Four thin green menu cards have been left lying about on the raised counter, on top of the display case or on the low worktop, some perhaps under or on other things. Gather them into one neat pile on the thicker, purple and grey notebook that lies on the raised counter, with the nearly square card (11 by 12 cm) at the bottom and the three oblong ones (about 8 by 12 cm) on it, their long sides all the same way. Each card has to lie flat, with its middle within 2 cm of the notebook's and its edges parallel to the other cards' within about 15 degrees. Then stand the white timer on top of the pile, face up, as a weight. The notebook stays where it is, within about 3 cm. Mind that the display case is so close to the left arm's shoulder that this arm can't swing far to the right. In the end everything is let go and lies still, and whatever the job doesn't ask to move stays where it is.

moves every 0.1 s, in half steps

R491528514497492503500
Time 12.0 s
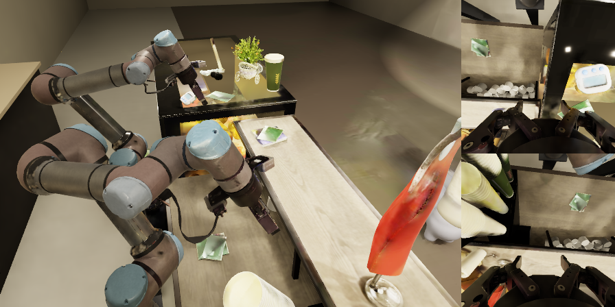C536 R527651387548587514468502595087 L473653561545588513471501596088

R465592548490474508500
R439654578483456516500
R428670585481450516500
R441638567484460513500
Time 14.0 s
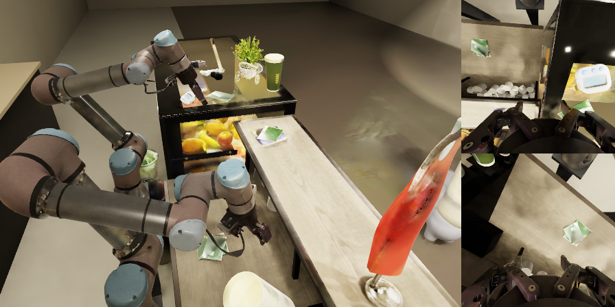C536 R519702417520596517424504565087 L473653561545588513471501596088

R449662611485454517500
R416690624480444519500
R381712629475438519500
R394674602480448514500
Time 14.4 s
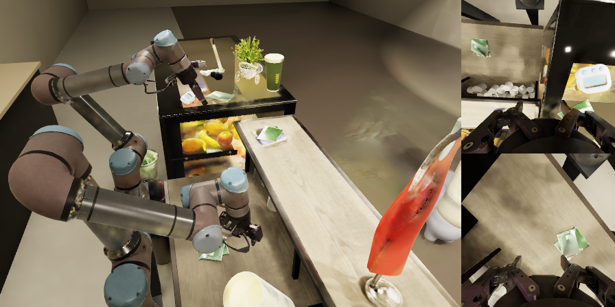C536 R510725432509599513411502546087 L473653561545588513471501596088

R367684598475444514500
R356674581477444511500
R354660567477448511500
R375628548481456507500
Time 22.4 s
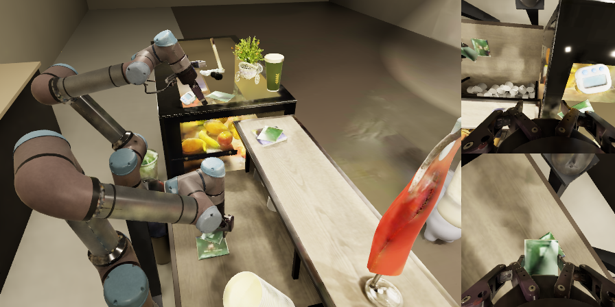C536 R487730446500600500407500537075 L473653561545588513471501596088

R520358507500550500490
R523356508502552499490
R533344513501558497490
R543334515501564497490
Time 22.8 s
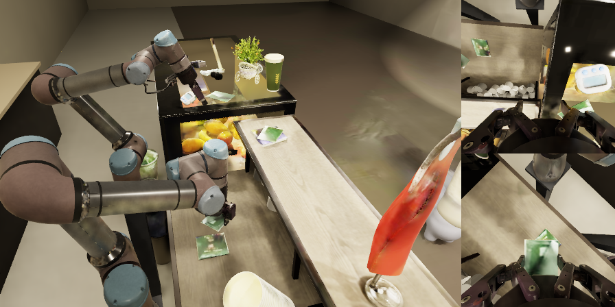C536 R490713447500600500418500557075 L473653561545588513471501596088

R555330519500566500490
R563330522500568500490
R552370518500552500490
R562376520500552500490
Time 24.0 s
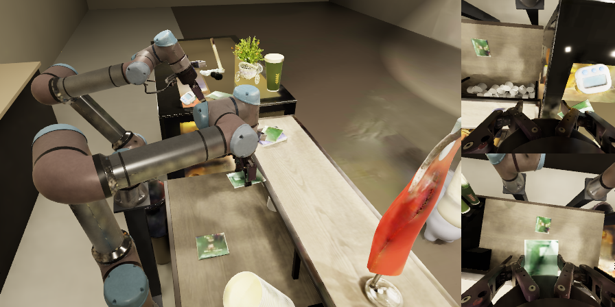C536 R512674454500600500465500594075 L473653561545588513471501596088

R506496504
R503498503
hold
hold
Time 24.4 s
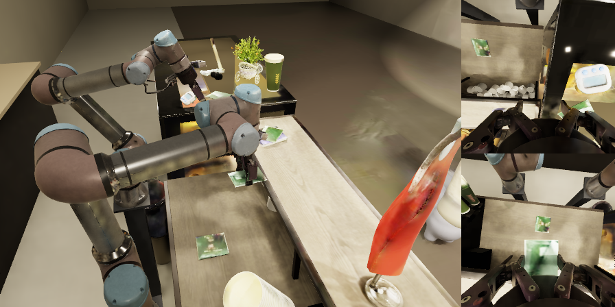C536 R513674454500600500466500594075 L473653561545588513471501596088

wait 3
R520498507
R576494528500502500490
R653496555500506500490
R729504579500508500490
R700508569500508500490
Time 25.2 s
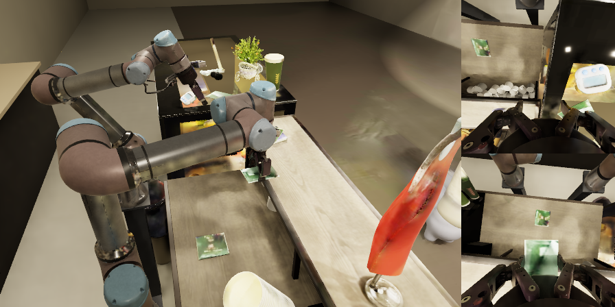C536 R528673460500600500467500594075 L473653561545588513471501596088

R727526573500508500490
R722542566500508500490
R695544556500508500490
R644538537500506500490
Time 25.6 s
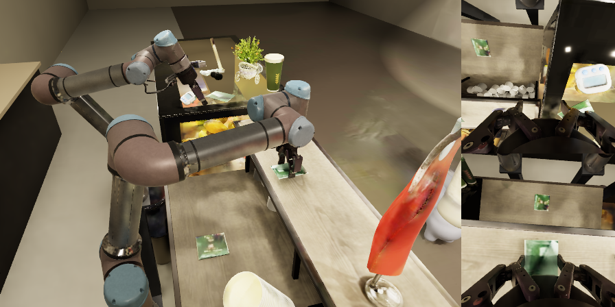C536 R553677468500600500470500595075 L473653561545588513471501596088

R591526522
R549516510
R525508503
R512504502
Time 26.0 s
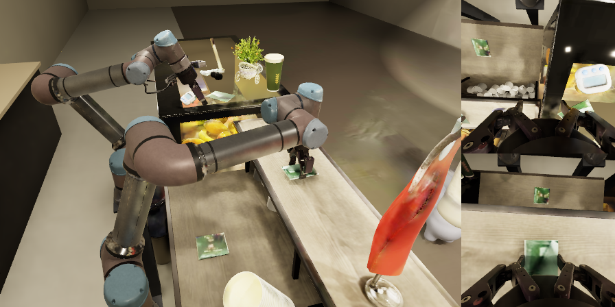C536 R562679470500600500471500596075 L473653561545588513471501596088

R506502500
hold
hold
hold
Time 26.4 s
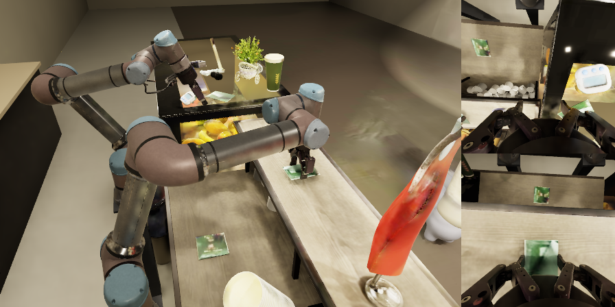C536 R562679470500600500471500596075 L473653561545588513471501596088

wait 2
R497510499
R497520499
R497524499
R500522500
R500516500502500499514
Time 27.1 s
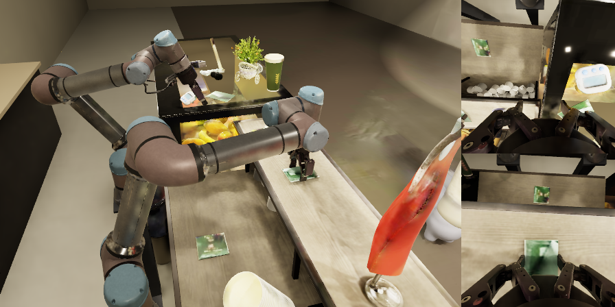C536 R562682470500600499471500596075 L473653561545588513471501596088

R500510500502500499514
R500506500502500499514
R500502500500500500514
R500488500500500500512
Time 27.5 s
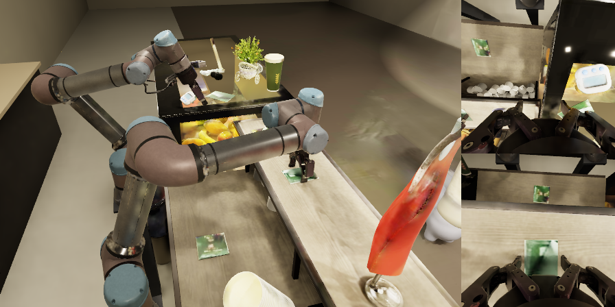C536 R562683470500600500471500596088 L473653561545588513471501596088

R500476500
R462448491500508500500
R425422480500516500500
R426430482500516500500
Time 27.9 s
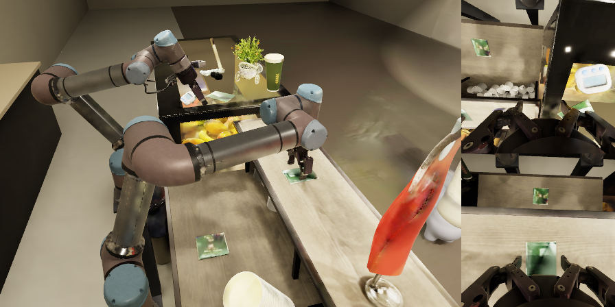C536 R559678469500600500474500597088 L473653561545588513471501596088

R438448486500512500500
R460470490500508500500
R479486496
R488494498
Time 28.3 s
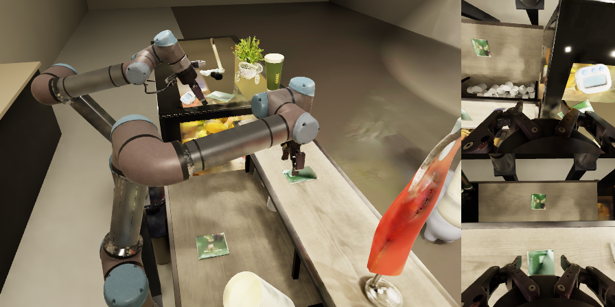C536 R553673467500600500478500598088 L473653561545588513471501596088

R494496500
R496498500
hold
hold
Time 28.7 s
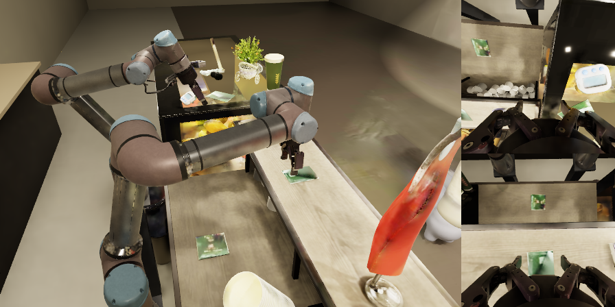C536 R553673467500600500479500598088 L473653561545588513471501596088

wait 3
R493502499
R466504496
R426508488
R382514478
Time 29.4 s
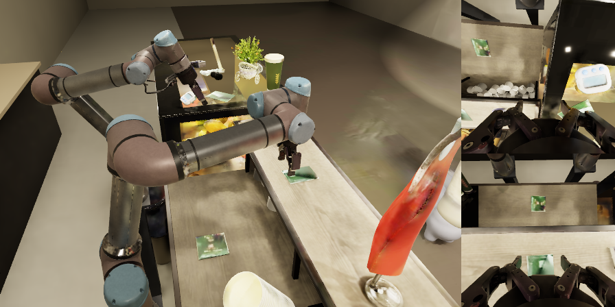C536 R549673467500600500478500598088 L473653561545588513471501596088

R338526468
R304540456
R279558444
R269572435
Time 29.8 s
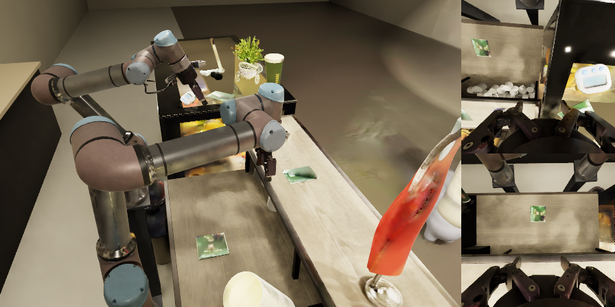C536 R527677462500600500478500598088 L473653561545588513471501596088

R272584430
R289588431
R320584438
R364568451
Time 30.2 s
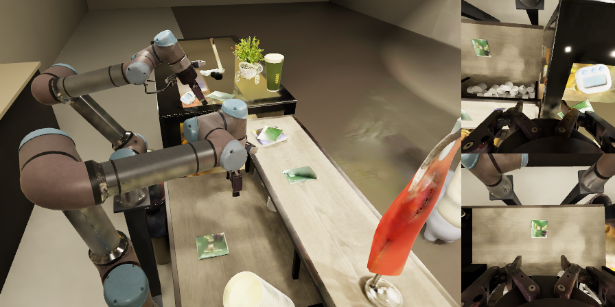C536 R501687454500600500478500598088 L473653561545588513471501596088

R412548468
R450528481
R475514491
R490506496
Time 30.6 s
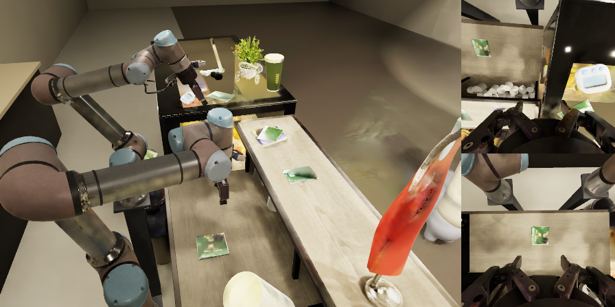C536 R493691451500600500478500598088 L473653561545588513471501596088

R497502497
R500502500
hold
R506510504
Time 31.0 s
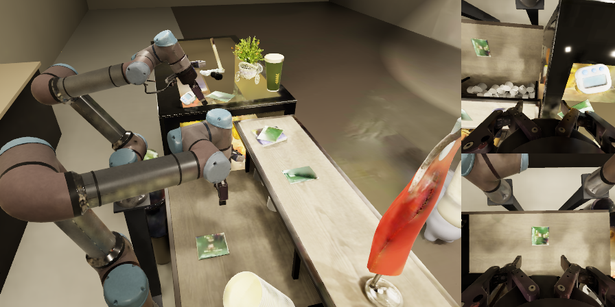C536 R493692451500600500478500598088 L473653561545588513471501596088

R520538512
R538580519
R554628528
R565676532
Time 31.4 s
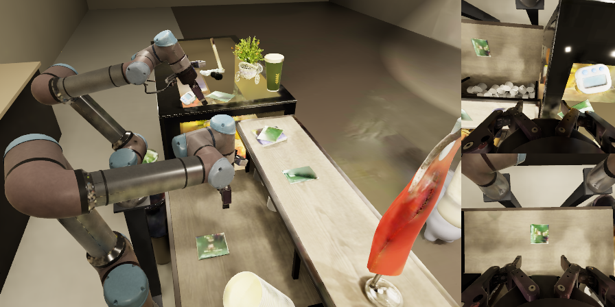C536 R496700453500600500478500598088 L473653561545588513471501596088

R566714532
R558738526
R543748517
R526742505
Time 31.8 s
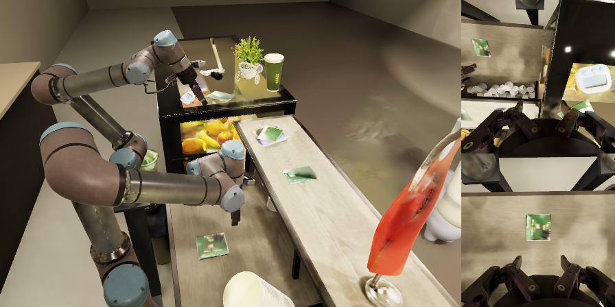C536 R504727456500600500478500598088 L473653561545588513471501596088

R509720496
R498684490
R494638490
R494590490
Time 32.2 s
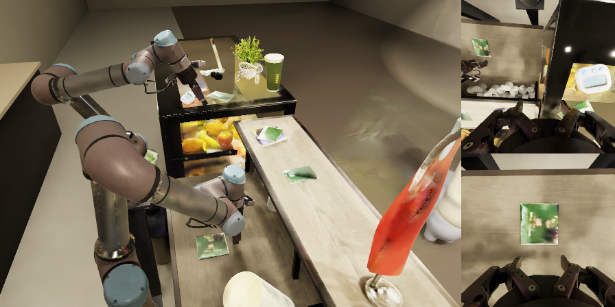C536 R504750456500600500478500598088 L473653561545588513471501596088

R495552493
R499528496
R499514498
R499508498
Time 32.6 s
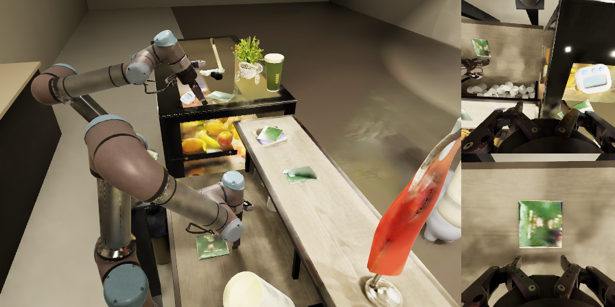C536 R504754455500600500478500598088 L473653561545588513471501596088

R500504500
hold
hold
hold
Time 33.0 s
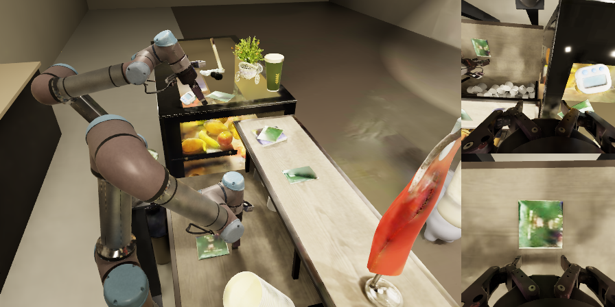C536 R504755455500600500478500598088 L473653561545588513471501596088

hold
hold
R500500500500500500462
R499502498500500500462
R497504499500500500462
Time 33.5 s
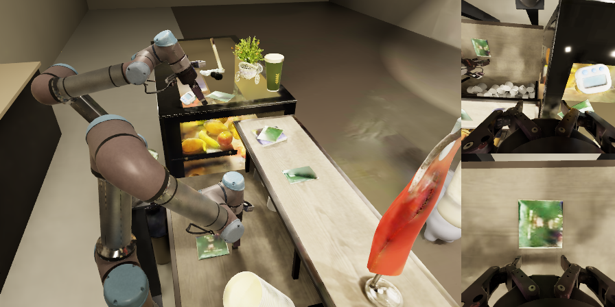C536 R504755455500600500478500598080 L473653561545588513471501596088

R497506497
R497508497500500500477
R497508497500500500493
R497508497
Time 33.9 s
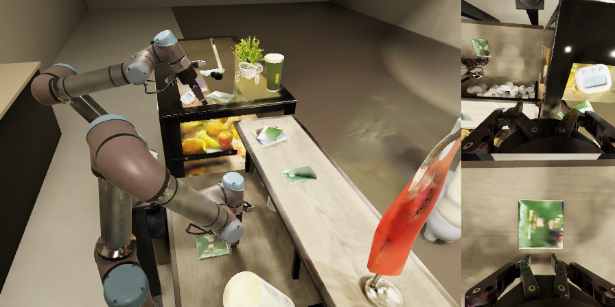C536 R504755455500600500478500598050 L473653561545588513471501596088

R497508497
R497508497
R497510499
R497510499
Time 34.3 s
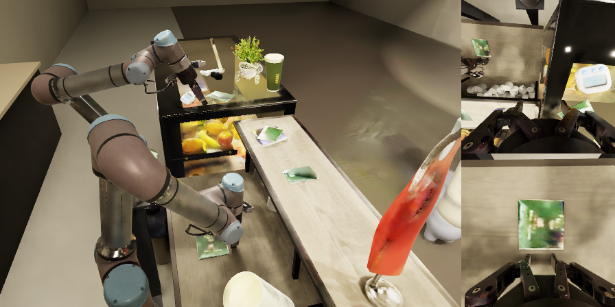C536 R504756455500600500478500598050 L473653561545588513471501596088

R497510499
R497510499
R497510499
R497510499
